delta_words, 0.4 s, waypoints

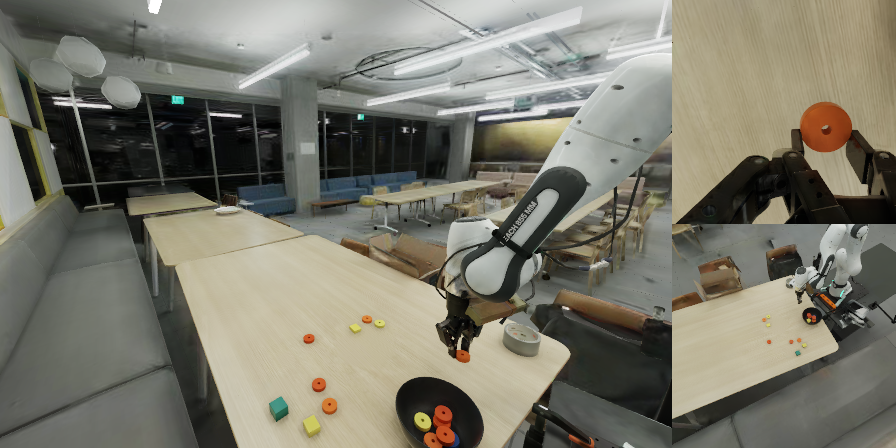R 306 493 582, 3 100 -2, -93 2 -36, 34. Camera 587, 0 26 97, 100 1 0

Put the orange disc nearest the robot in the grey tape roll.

R right 160 down 8 away 81 tipaway 1 cw 4 tipleft 2 close 34
